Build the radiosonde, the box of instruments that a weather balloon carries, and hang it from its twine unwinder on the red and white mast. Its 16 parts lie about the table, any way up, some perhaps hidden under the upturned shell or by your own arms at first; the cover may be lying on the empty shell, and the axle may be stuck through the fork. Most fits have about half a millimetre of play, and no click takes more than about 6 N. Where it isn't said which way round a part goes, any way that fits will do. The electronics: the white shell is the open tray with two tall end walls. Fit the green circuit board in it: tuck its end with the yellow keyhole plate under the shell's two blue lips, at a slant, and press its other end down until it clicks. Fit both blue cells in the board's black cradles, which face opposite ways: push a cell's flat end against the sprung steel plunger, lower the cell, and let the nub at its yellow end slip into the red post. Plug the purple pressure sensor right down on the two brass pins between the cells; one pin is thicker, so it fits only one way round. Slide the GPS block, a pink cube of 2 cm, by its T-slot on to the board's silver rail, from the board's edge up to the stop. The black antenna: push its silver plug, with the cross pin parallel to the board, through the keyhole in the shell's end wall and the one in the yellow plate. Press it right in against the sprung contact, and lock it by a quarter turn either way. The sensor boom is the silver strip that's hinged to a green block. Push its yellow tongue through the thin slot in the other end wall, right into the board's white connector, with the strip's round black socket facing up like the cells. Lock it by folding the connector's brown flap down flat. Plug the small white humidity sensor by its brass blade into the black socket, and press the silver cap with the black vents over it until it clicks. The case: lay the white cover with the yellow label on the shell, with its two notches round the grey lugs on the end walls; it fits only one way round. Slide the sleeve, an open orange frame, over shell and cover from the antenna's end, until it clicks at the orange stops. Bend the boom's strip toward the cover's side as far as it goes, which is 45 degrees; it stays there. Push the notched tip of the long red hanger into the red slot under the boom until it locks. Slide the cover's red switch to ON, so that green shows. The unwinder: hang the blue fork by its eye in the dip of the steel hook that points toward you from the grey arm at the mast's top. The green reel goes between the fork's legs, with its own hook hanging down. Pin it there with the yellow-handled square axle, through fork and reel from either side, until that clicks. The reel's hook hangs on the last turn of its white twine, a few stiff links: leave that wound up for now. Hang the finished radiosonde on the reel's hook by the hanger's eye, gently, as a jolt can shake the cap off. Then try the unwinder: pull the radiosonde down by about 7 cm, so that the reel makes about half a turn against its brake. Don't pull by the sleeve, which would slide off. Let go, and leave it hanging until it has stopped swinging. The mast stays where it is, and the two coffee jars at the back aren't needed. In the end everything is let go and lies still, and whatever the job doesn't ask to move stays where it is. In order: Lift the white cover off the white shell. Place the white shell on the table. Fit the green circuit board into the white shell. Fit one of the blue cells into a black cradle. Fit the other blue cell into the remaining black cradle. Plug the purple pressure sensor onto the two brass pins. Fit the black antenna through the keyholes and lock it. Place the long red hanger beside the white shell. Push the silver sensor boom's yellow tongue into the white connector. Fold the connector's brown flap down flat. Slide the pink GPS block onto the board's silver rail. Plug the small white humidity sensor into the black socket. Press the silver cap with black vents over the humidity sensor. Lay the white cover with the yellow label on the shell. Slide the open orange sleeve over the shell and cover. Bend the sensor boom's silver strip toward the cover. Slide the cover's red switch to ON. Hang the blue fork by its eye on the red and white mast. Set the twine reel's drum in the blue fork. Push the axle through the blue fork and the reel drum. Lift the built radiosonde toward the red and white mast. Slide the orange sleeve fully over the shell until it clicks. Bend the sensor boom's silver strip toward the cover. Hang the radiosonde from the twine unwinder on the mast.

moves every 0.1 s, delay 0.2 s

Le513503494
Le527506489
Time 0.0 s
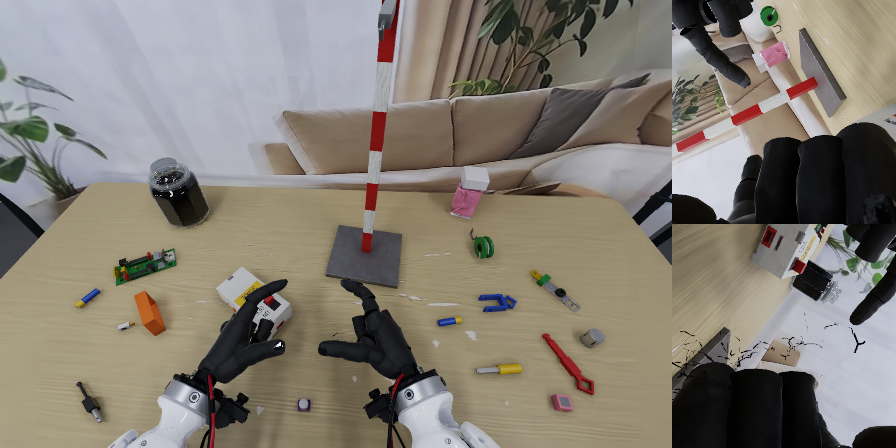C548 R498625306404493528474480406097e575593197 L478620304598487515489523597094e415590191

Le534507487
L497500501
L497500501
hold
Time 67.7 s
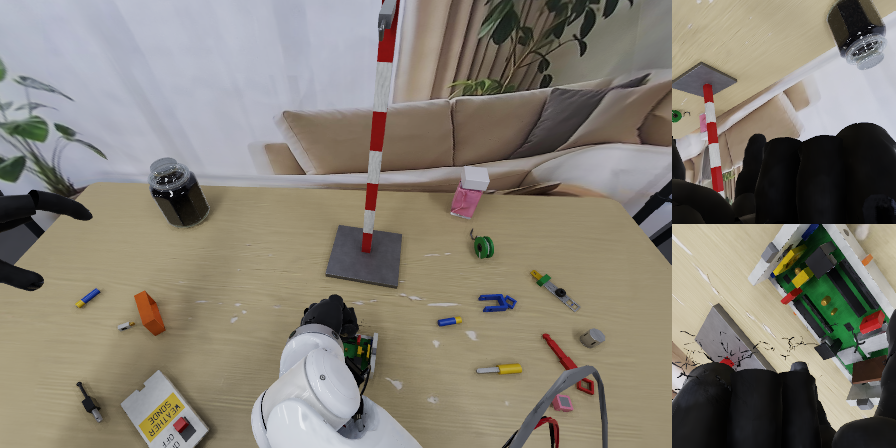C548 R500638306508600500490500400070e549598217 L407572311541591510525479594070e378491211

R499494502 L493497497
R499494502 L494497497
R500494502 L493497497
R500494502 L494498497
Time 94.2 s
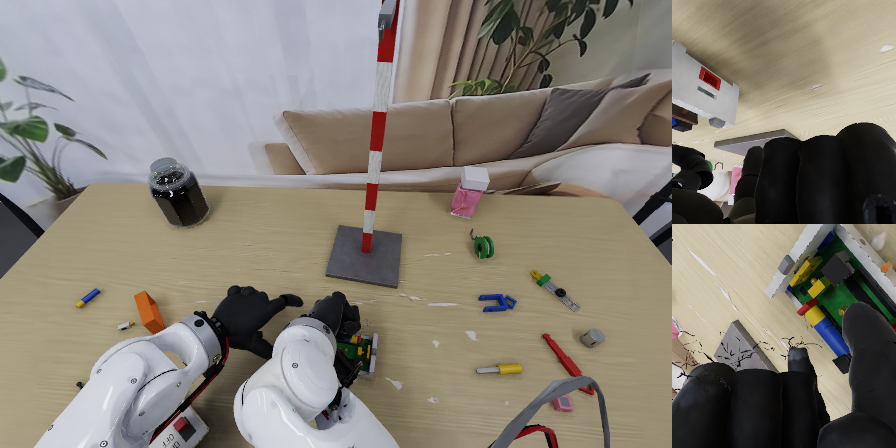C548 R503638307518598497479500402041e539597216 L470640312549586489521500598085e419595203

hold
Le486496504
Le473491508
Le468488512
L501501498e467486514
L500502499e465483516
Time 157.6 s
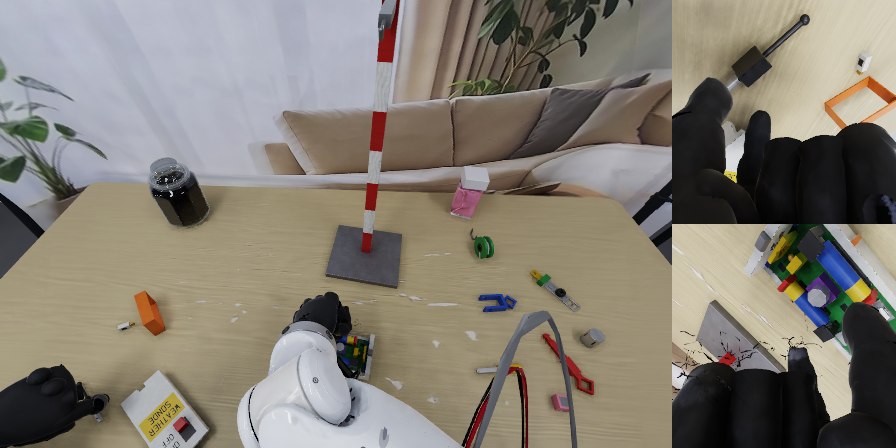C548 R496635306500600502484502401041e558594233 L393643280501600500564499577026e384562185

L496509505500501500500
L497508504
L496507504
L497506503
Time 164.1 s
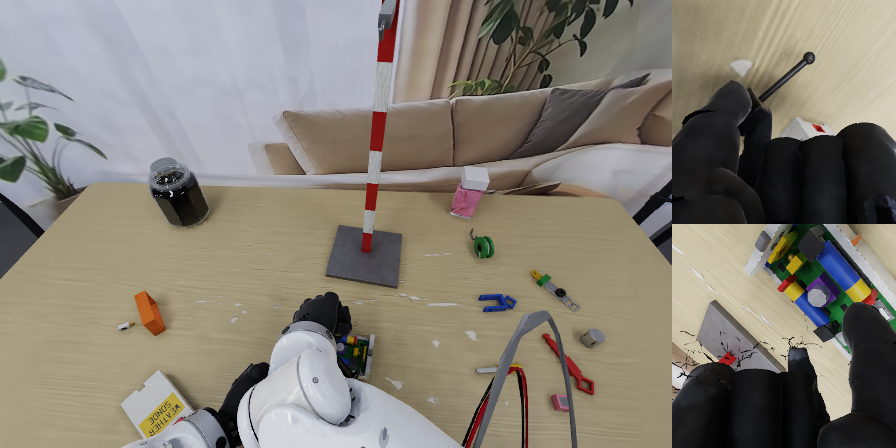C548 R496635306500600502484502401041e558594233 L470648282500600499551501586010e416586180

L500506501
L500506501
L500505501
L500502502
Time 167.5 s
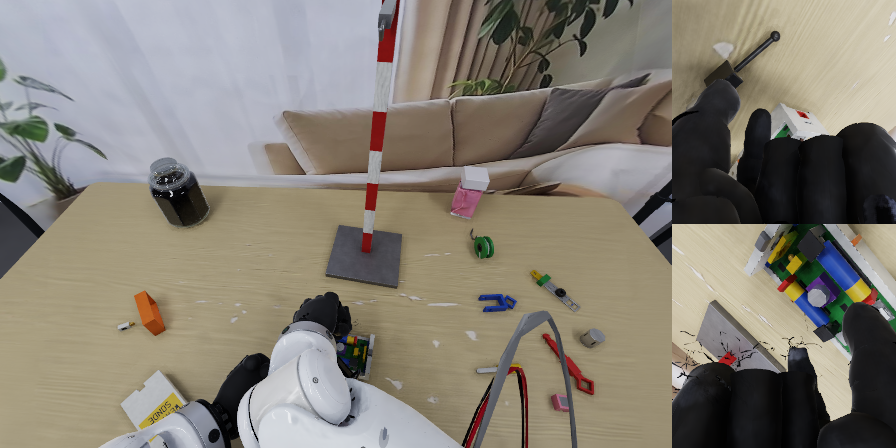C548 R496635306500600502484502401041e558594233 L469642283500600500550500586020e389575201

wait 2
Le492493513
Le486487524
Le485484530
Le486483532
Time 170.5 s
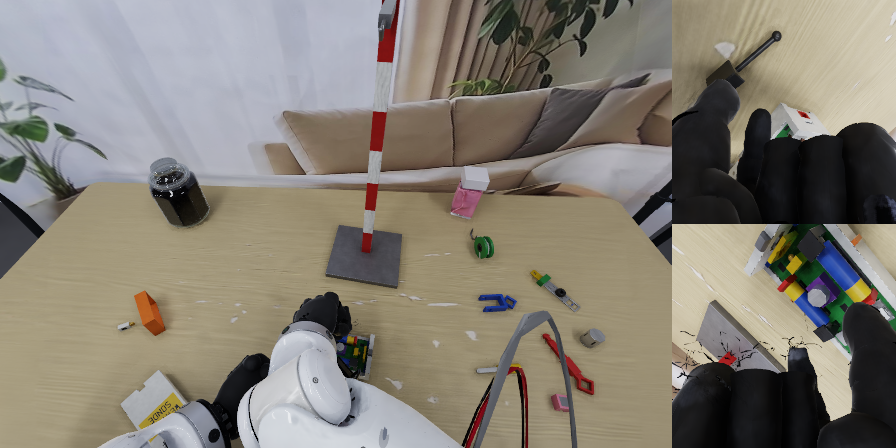C548 R496635306500600502484502401041e558594233 L469642283501600499551500586020e381556235

R513494505501497503500 L502496498501501502500
R526487510502495505500 L504492497502501503500
R535483514504495505500 L507489496502501502500
R522488509503496504500 L506492497
R523489505502496504500 L506493498502501502500
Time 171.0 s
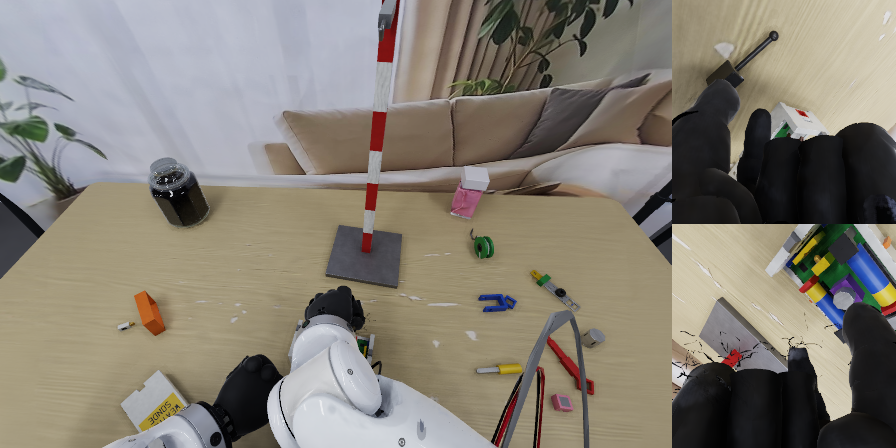C548 R502632308496600503489503401041e566593232 L469640282497600501551501586020e381556235

R528486503502494505500 L507493497502501503500
R537482505503494505500 L509492495502500503500
R525487504503496504500 L506494497
R524487501503496504500 L507496497501501501500
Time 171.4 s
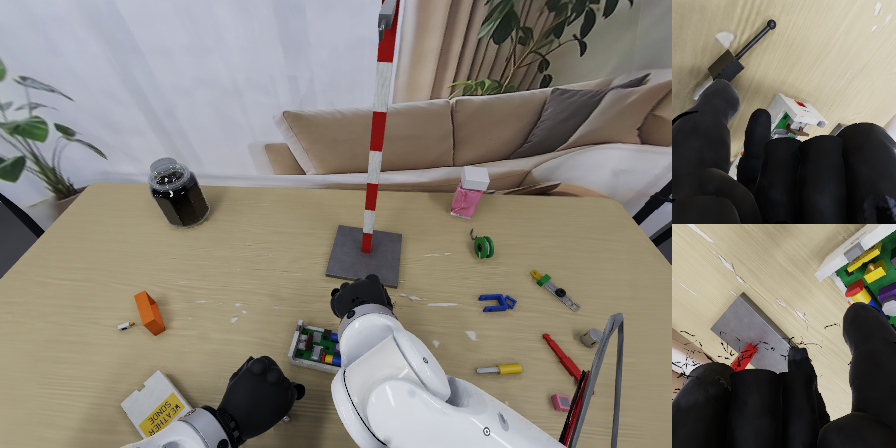C548 R510628310490599505496505400041e578590229 L471638281494600503551501586020e381557236

R528486497502494505500 L507497497502501503500
R537483498503494505500 L509497496502501503500
R525488499503496504500 L507498496
R525488496502496503500 L506499497502500502500
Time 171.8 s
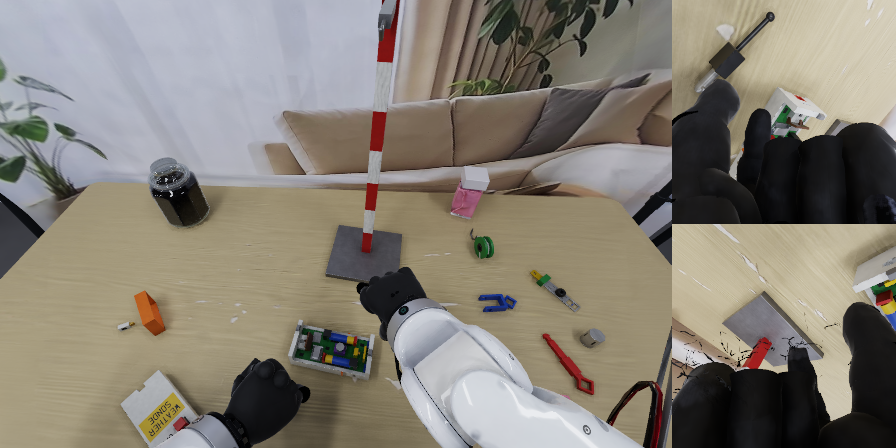C548 R522622310481598507504508400041e593583223 L473636280490599506551501586020e383559238

R527486491502494505500 L506501496502500503500
R536483491503494505500 L508502494501500503500
R524489493502497503500 L505502496
R524489491502497502500 L506503496501500502500
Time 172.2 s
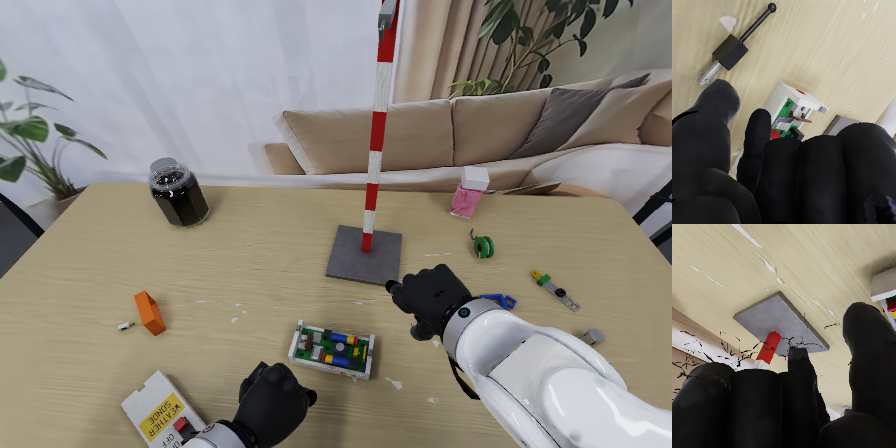C548 R533617308473596508511512401041e606572215 L475636279486599508551500586020e386561240

R525487486502494505500 L506506496502500503500
R532486486503494503500 L508507495502501503500
R523491489502496502500 L505505496
R518494489501497501500e515446506 L504505496501500501500
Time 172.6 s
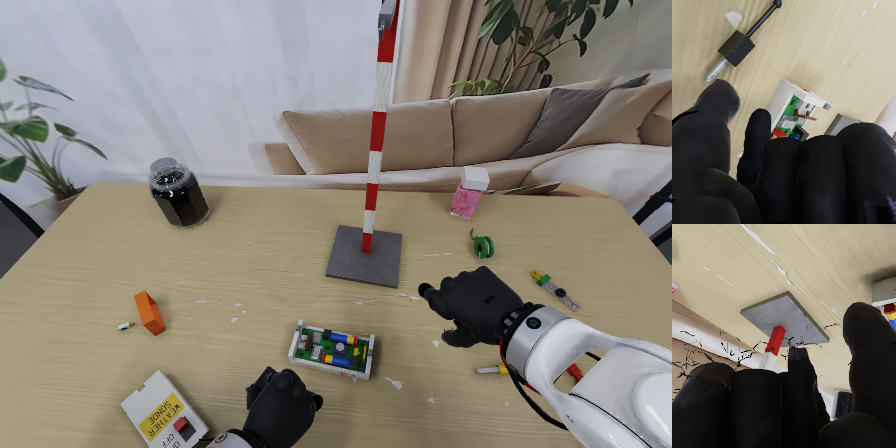C548 R543611304466593509517516403041e617556209 L477637278482598510551500586020e389564242

R515494489501497502500e512438515 L503506497
R515494489501497501500 L504506497500500501500
R512497489500497500500 L503504498501500502500
R509499490500497500500 L503503498
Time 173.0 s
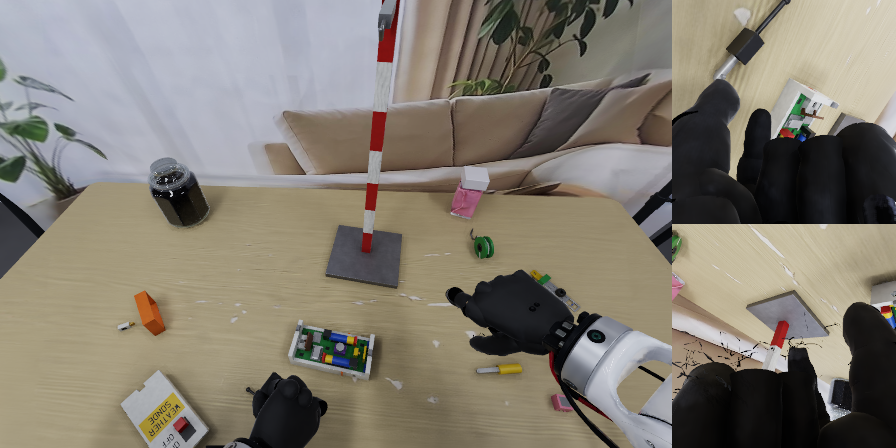C548 R550608300461592510520519404041e623533211 L478639277480597512551500586020e391567242

R507499492 L502504497
R506499494500499500500 L502503498
R505497496501498501500 L502502498
R506497496 L502502499500501501500
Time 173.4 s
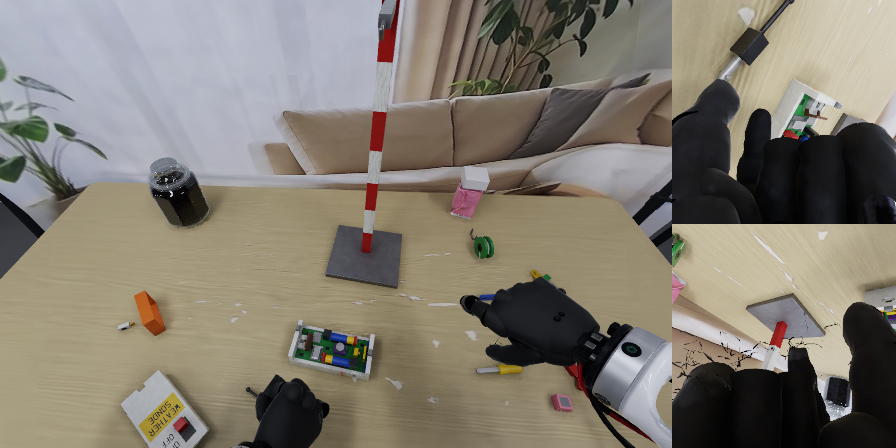C548 R554607297460591510522520404041e623518217 L479641277479597513551500586020e392568243

R507498495 L502503499
R505499497 L502502499
hold
hold
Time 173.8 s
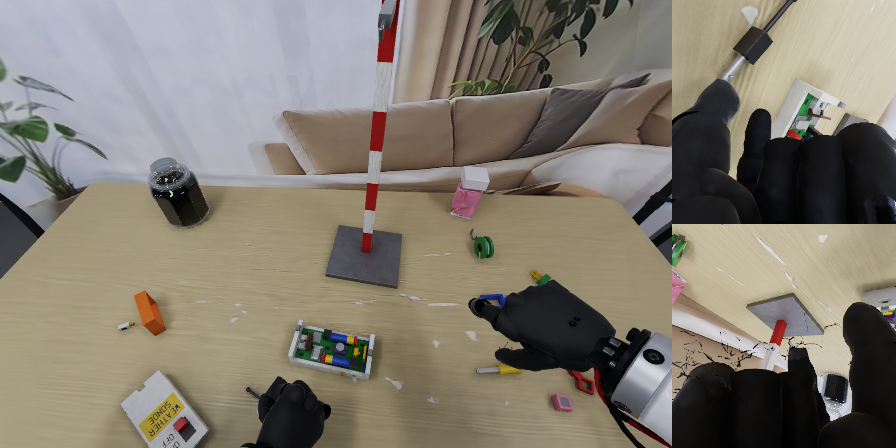C548 R556606295459591510523520405041e622512218 L479641277478597513551500586020e393569243

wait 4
L496507501
L492512503501501500500
L490514503
L491512503
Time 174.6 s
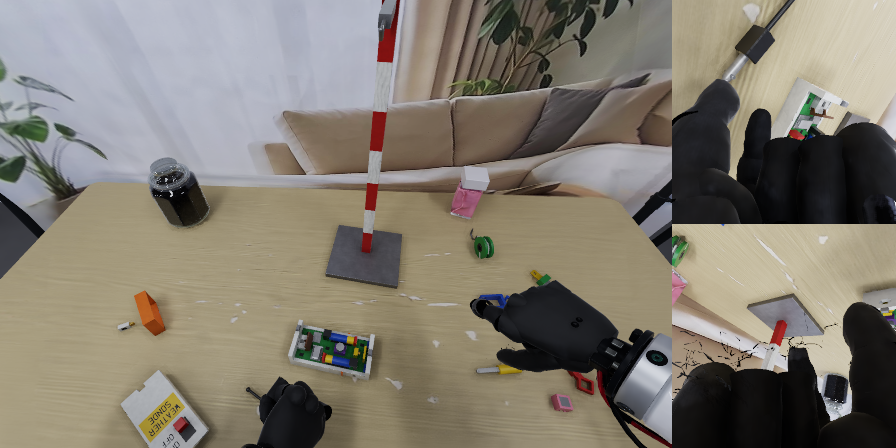C548 R556606295460591510523521405041e621512219 L479643277479597514552499585020e393569243

L495506502
L496505501
L496506501
L495508501500500500500
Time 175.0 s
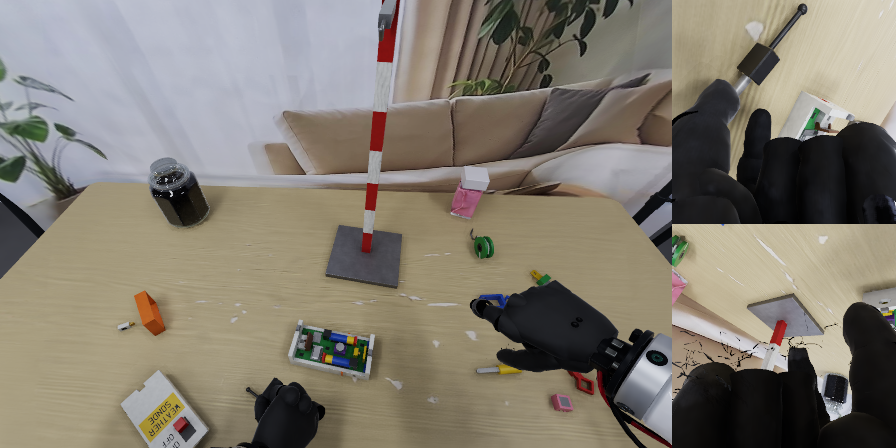C548 R556606295460591510523521405041e621512219 L477647278478597514552499585020e392569242

L495507502
L495507501
L496506501
L497503500
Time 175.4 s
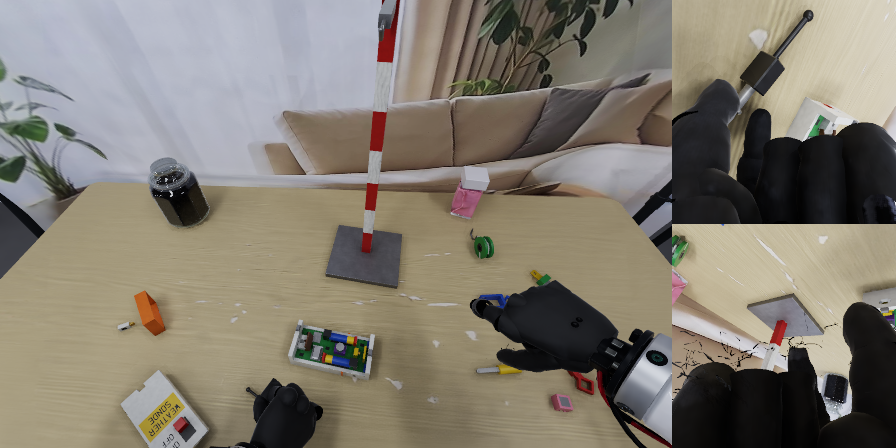C548 R556606295460591510523521405042e621512219 L476649278478597515553499585020e392569241

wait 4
L500501500
L500503501
L499504501
L500504501
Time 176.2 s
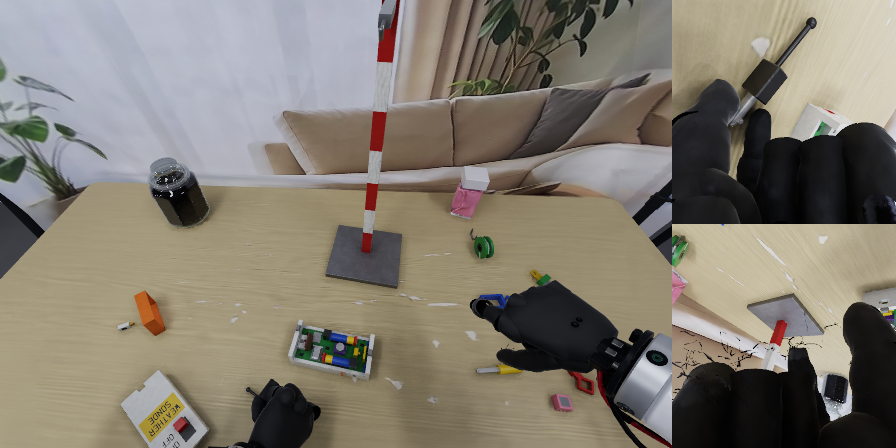C548 R556606295460591510523521405042e621512219 L475651278478597514552499585020e392569241

L500502500
hold
hold
hold
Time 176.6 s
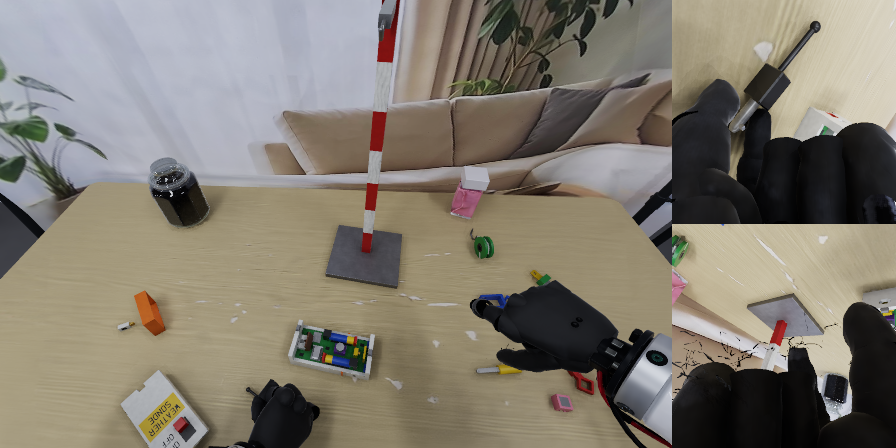C548 R556606295460591510523521405042e621512219 L474652279478597514552499585020e392569241

L502503499500501500487
L503505499500501500487
L502504499500500500485
L501502500500500500492
hold
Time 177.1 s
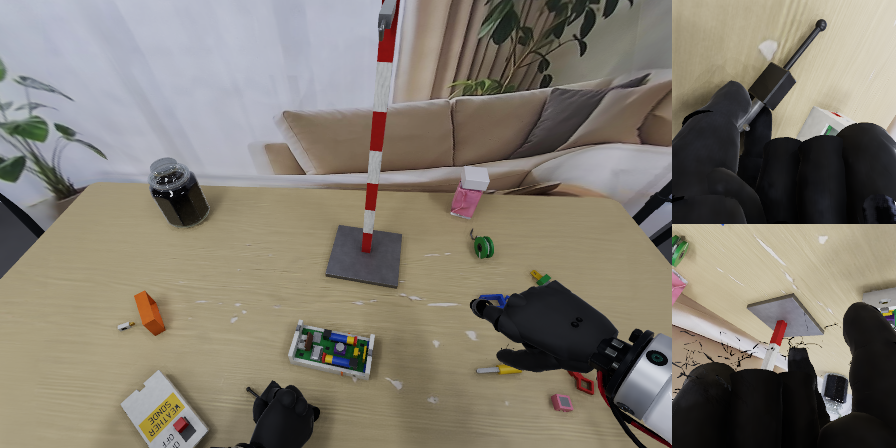C548 R556606295460591510523521405042e621512219 L475653278478597514553499585010e393570241

hold
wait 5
R495499504501500504489 L500485500
R490498508502501508489 L500471500
R489498511503503509495 L503464504500497493499
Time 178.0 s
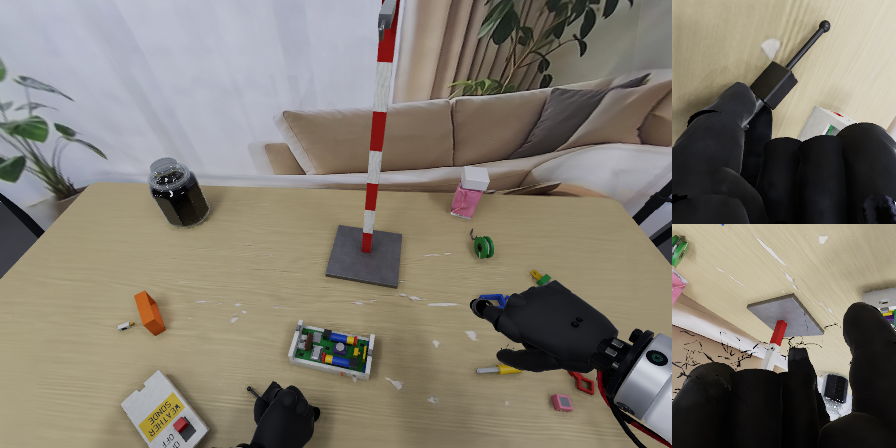C548 R556605295459590510523521405041e622513218 L475652278478597514553500585006e392569241

R489499510503503509500 L505466508498493488499
R489499508503503509500 L504474510497490485499
R490499508503503509500 L505481511497489483499
R489499507503503510500 L504486510496489484499
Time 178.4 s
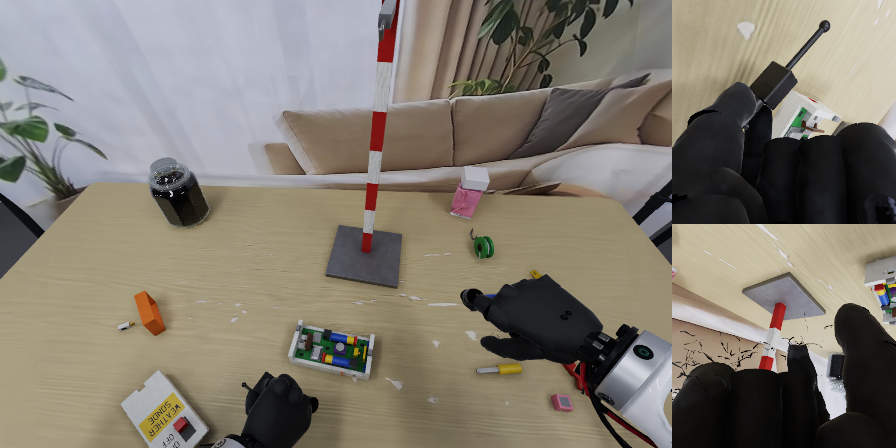C548 R551604299448584514518527405034e623522215 L476641279488599510547497588006e388565240

R490499507503503509500 L504486509496490484499
R490499506503503509500 L504485510497490484499
R489498507503503509500 L503486509497489484499e494503482
R489498506503503509500 L504486509496489484499e496506480
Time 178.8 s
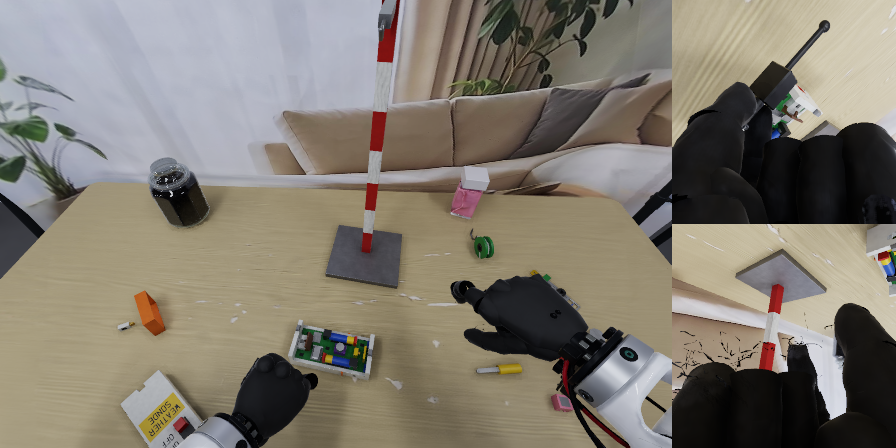C548 R546604301438576520510533406034e623534211 L478635282511599503532493594006e385564237

R489499505502503509500 L504487508496489484499
R490499504502503509500 L504486509497489484499
R490499504503503509500 L504487509496489484499
R489500504503503509500 L503487509496489484499
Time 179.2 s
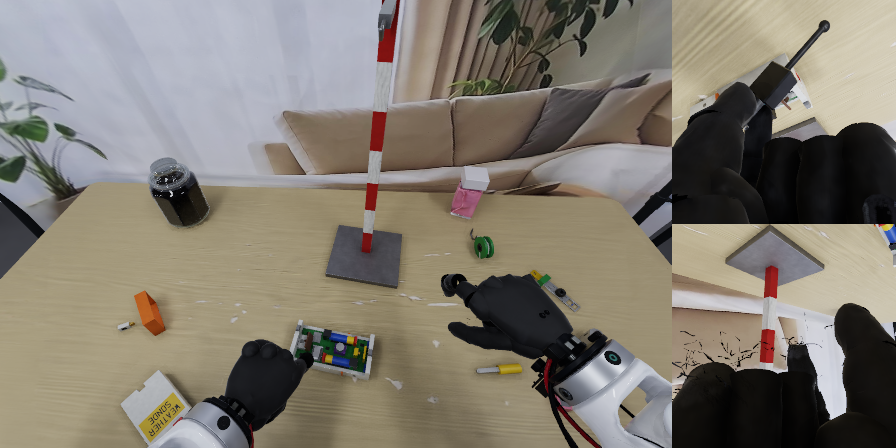C548 R541603303430566525502537407034e621545207 L480630286533594501516494599006e384565230

R489500503503503509500 L503486509496489484499
R489499503503503509500 L503487509496489484499e502509480
R489499502502502509500 L504487509497490484499e503511479
R489499501502502509500 L505487508496490483499
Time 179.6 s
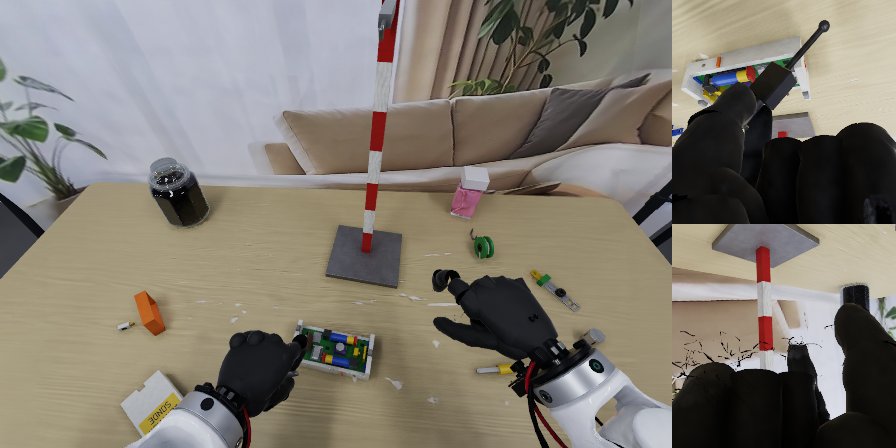C548 R537602305423556531493541409034e617555204 L482625289554584501499499600006e384567226

R489499501503503509500 L504487508496489484499
R488500500503503509500 L504487509496489484499
R488500500502503509500 L505487508496489484499
R489500500502503509500 L505487508496490484499
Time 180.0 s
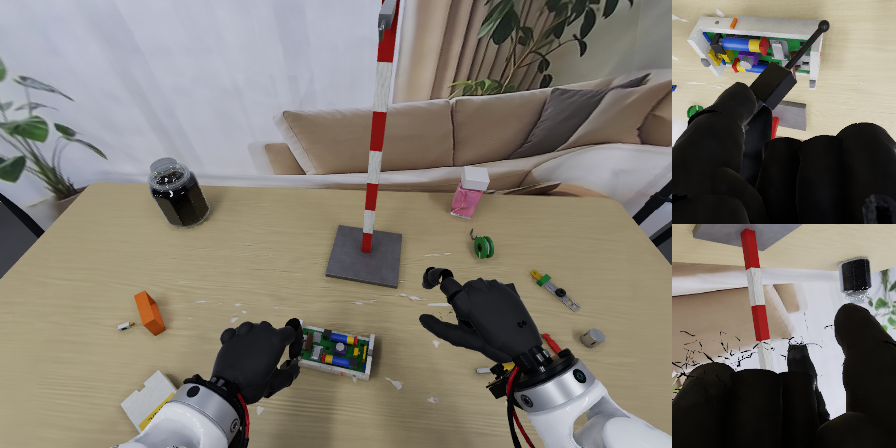C548 R532601305417544536485544411034e613563202 L484621292572570506485507599006e386571219

R489500499503502509500 L505487508496490483499
R489500498503502509500 L504486509497489483499e514515480
R489500498502503509500 L504487508496489484499e516516479
R488500498502503509500 L504488508495489484499
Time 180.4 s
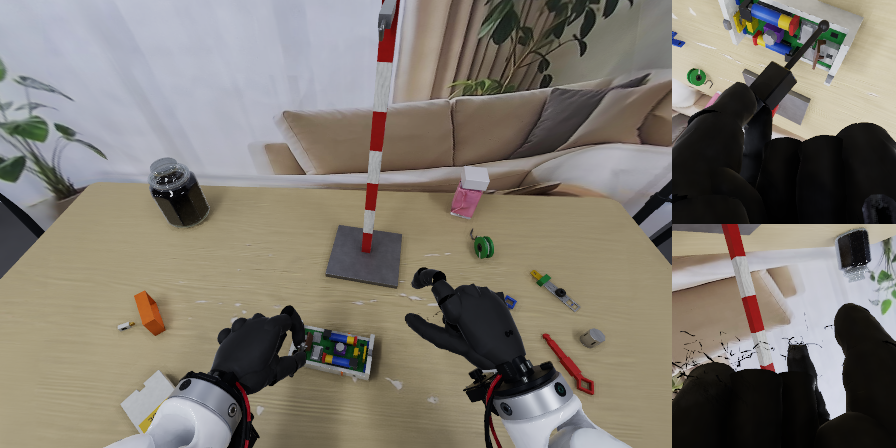C548 R528600305414533540477545414034e608569200 L486616295583554513475516595006e389576214

R488500497502503509500 L504487509496489484499
R488500496502503509500 L504486509497490483499
R488500496503502509500 L504487508496490483499
R488501495503502509500 L503488508496489484499
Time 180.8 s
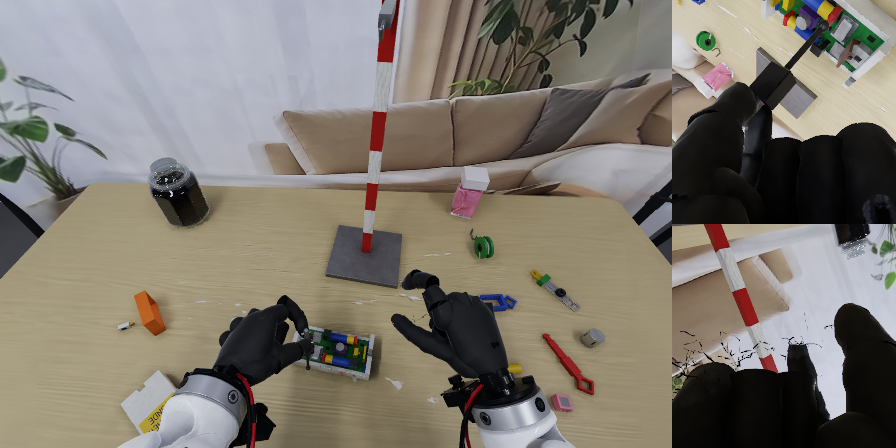C548 R523599304412518545467544417034e601577198 L488611298591532525465531589006e397583206

R488501495502503509500 L504487508496489484499
R488501495502503509500 L504487508496489484499
R488501494502502509500 L504487509496489484499
R488501493502502509500 L504487508496489483499
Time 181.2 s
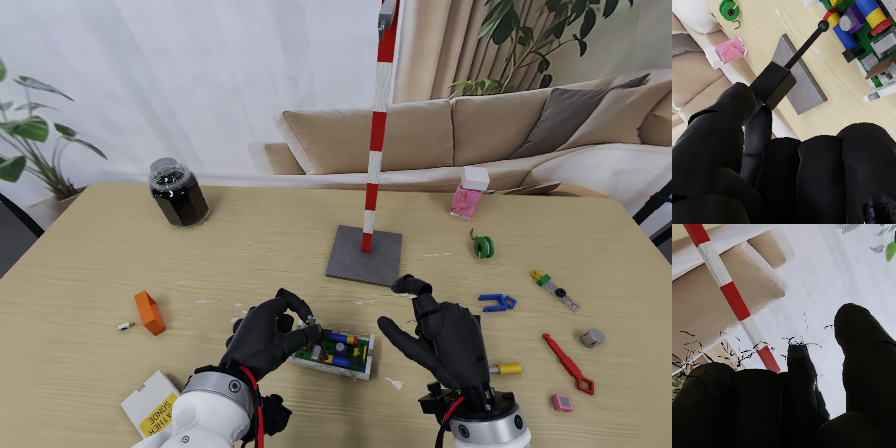C548 R518598302413504548458543420034e595582196 L490606302592513537461545581006e406588200

R488501493502502509500 L504487508496489483499
R488502492502502508500 L503489508496490485499
R490502493501502506500 L503490507497492488499
R492502494501502505500 L502492506497494490499
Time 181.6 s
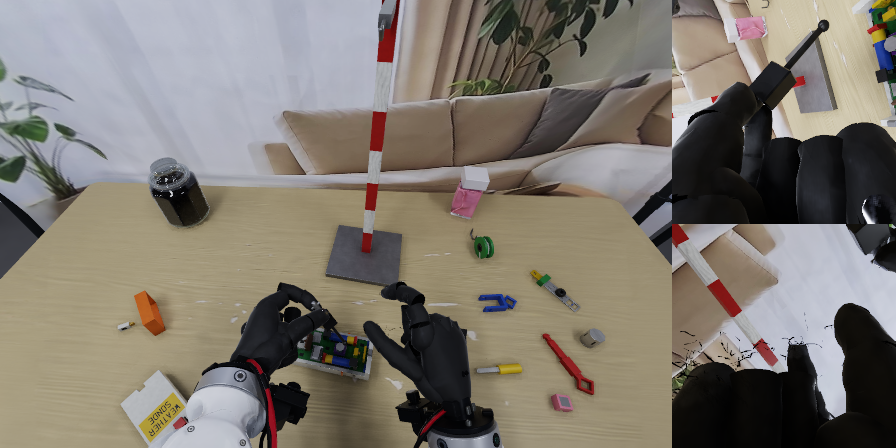C548 R513598300414491551450540423034e588587195 L492601305586494551462559571006e417592194

R495502496500501503500 L500495503499496494499
R495502496500501503500 L499496503499496495499
R495501495501501504500 L501495503498495493499
R494502494501501504500 L502494504498495492499
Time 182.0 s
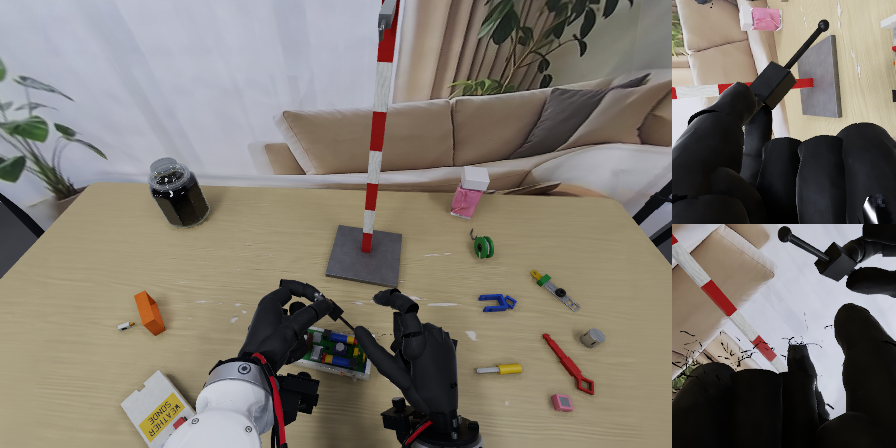C548 R511597298416484552446538425034e583589194 L493598306581486557464566567006e425594192

R494502494500501504500 L501494504498495492499
R495502496 L500496503499496495499
R498502498 L499498502
R500502499
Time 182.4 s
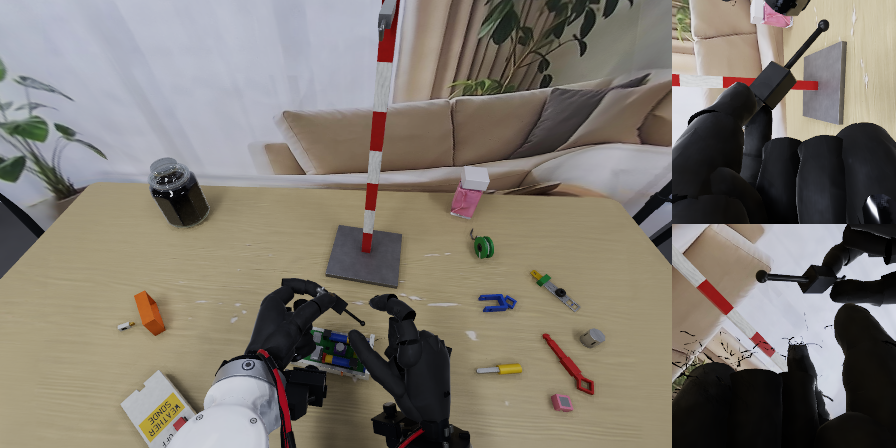C548 R509597296418479553443536426034e580590193 L494596308575480563467571562006e430595190

R500502499
hold
R500502499
hold
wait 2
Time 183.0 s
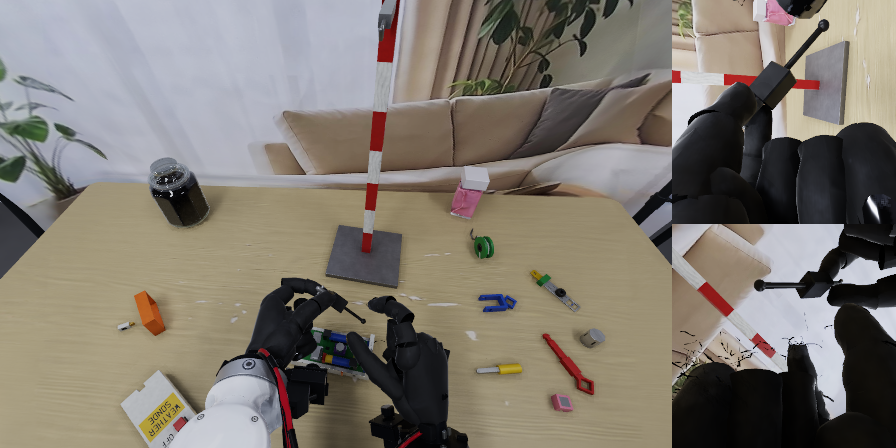C548 R508597296418479553443536426034e579590193 L494596308574479564467571562006e431595190

hold
R493505507501501499500
R487509513
R486508515501501499500
R488506513
R490505510
R492504508500501499500
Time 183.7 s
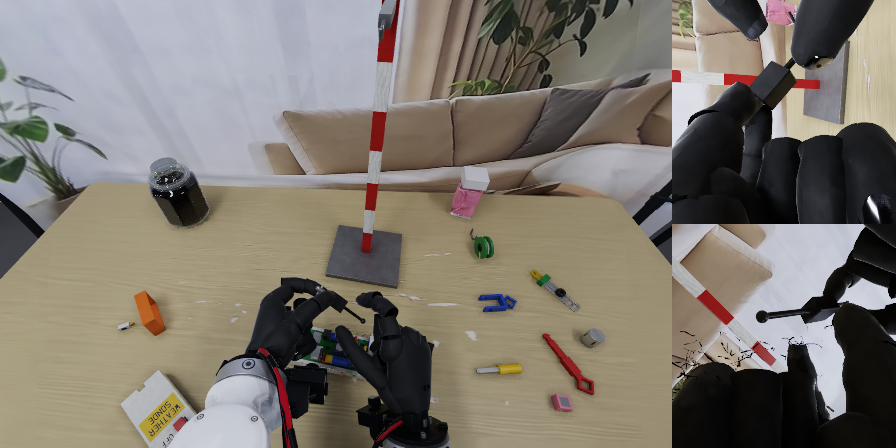C548 R504601300419479554442537427034e575593196 L494596308574479564467571562006e431595190

R494502507
R494502506
R496501504
R496499503500500500489
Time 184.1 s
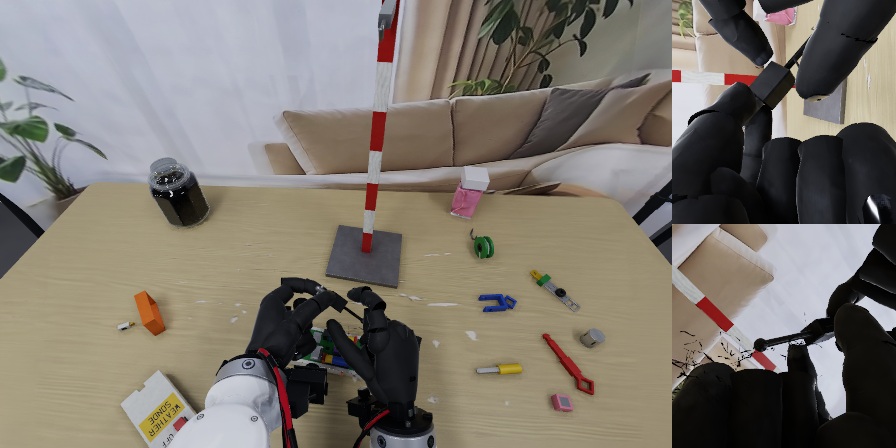C548 R502602302419480555442538428034e571595199 L494596308574479564467571562006e431595190

R495497504500500500489
R493497504
R495498502500500500481
R497499501500500500480
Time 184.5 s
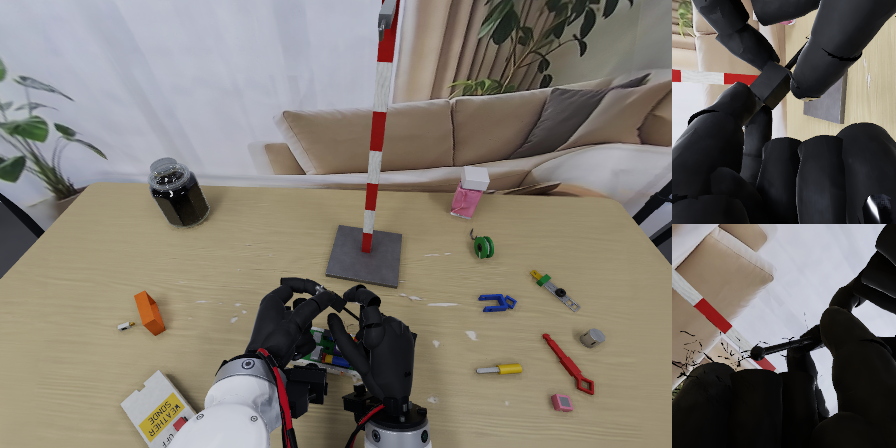C548 R500602304419480556441538428022e570595200 L494596308574479564467571562006e431595190

R498500501500499499487
R498500500500499499487
R498500500500499500487
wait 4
L501499500500501500514
L500499500500501500509
L500501498500501500514
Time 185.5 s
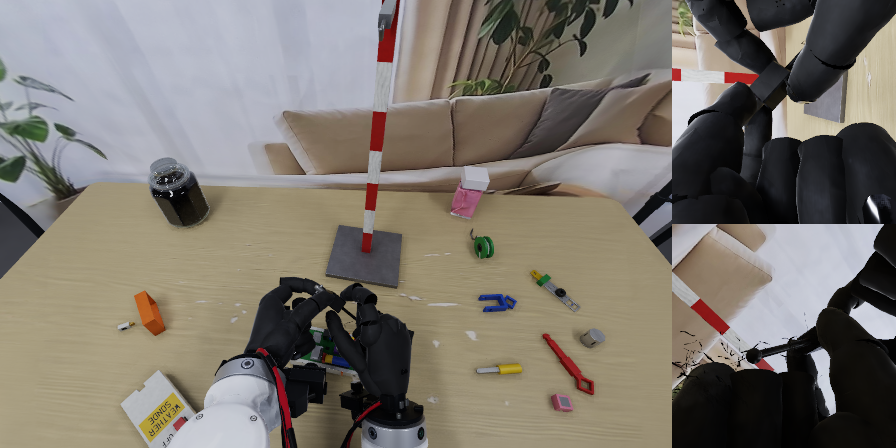C548 R499601304419480555441538428019e569595200 L494596308574479564467571562005e431595190

L498503497500500500511
L490503493500500500506
R502500501 L485503490
L483503492
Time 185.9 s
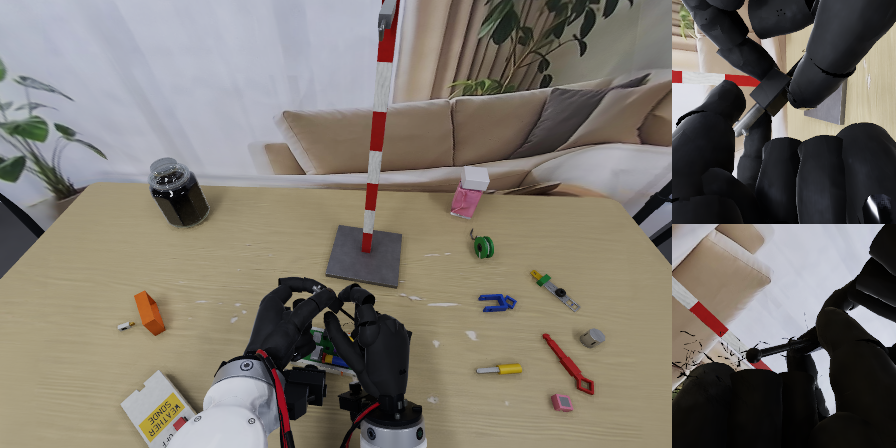C548 R498602304419480555442538428019e569595200 L494596307575478563468571563016e430594189

L486502493
L488501495
L490501495
L490501496
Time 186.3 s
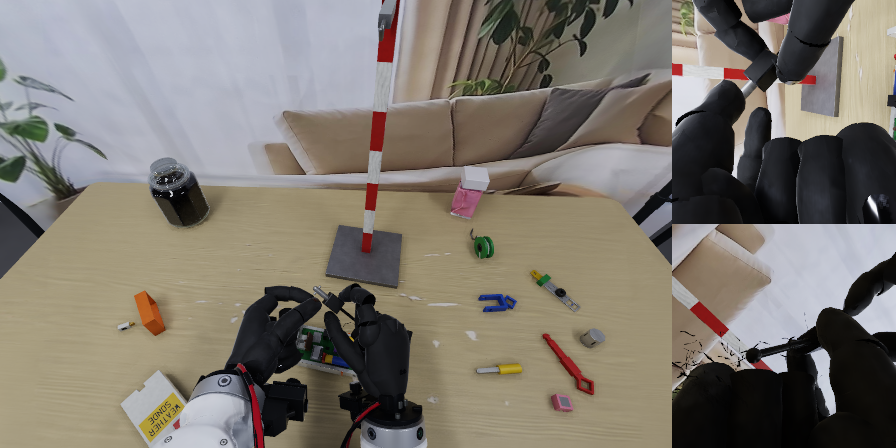C548 R499602304419480555442538428019e569595200 L489597304575478563468571563016e426592185

L491501496
L491501497
L491501497
L493501498
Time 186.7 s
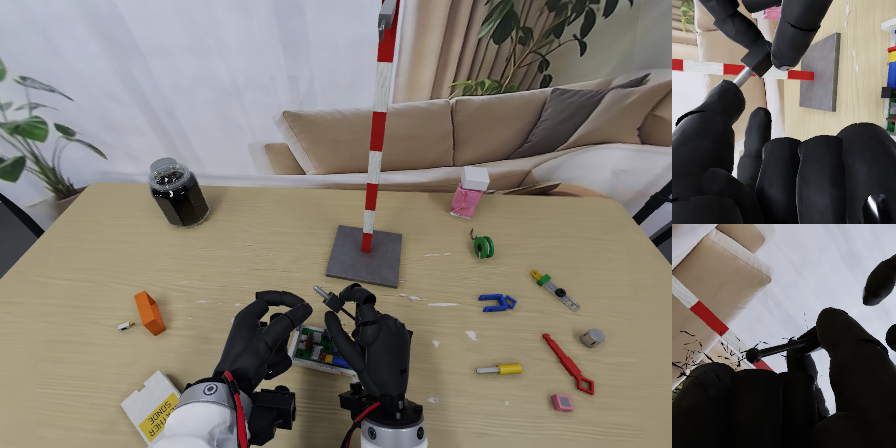C548 R499602304419480555442538428019e569595200 L486597302575478563468571563016e423591183

L496501499
L498501500
L498501500
L498501500
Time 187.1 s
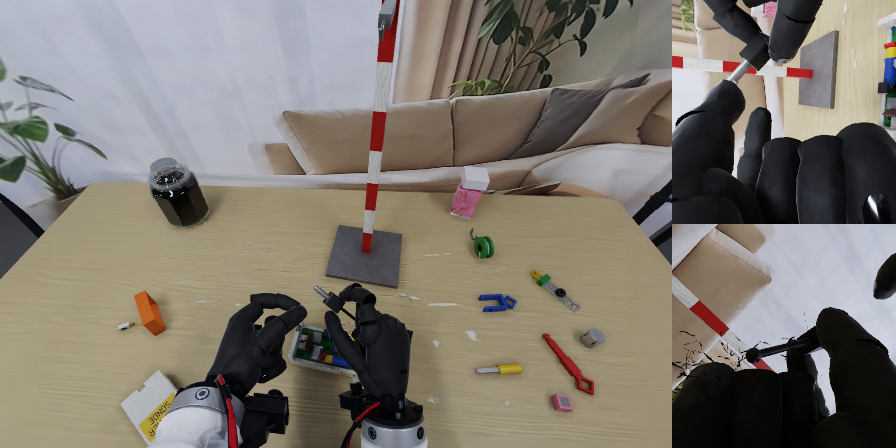C548 R499602304419480555442538428019e569595200 L484597301575478563468571563016e422590182

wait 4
R505506499498499498490 L502503500502504507540
R509513498495497496490 L504506499504508514540
R512516497493496495490 L506508499505510517540
R511516496493496495490 L507508498505510517533
R511515496494497495490 L507508498506510517521
